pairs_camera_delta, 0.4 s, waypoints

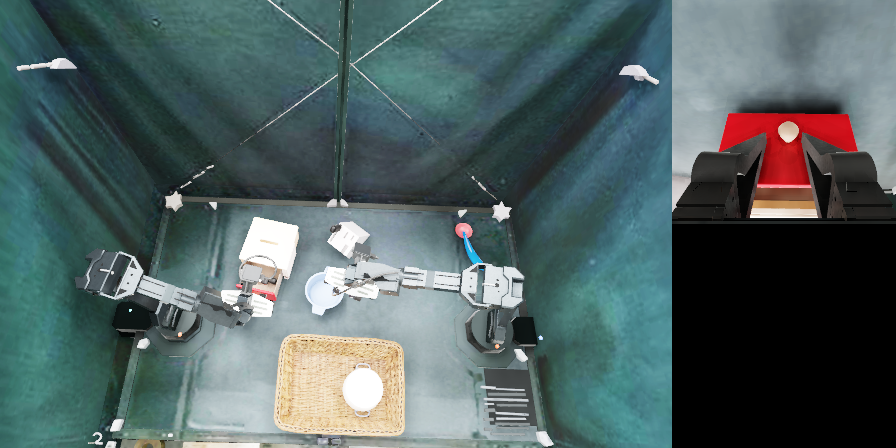R 27 200 1263, -18 37 91, -94 -34 -5, 30. L -241 218 1292, 11 -8 99, -97 -21 9, 30. Camera 1317, 2 -43 -90

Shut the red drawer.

R: position x=+0 y=+1 z=+0 rotation rx=-0.1 ry=+0.1 rz=-0.5 grip=-1 | L: position x=+8 y=-42 z=+25 rotation rx=+0.2 ry=-0.3 rz=+2.1 grip=+1
